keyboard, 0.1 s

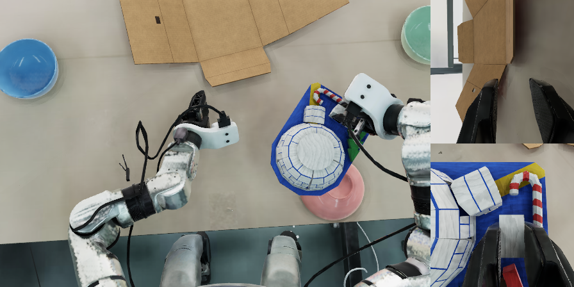R 225 678 209, -51 78 35, 55 -1 83, 18. L -23 767 264, 23 44 87, 13 87 -47, 28. Camera 826, 0 98 22, 100 0 0

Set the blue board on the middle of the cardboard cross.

R> d8 r2 w1 e2 x18 L> d5 f2 q1 j1 x1
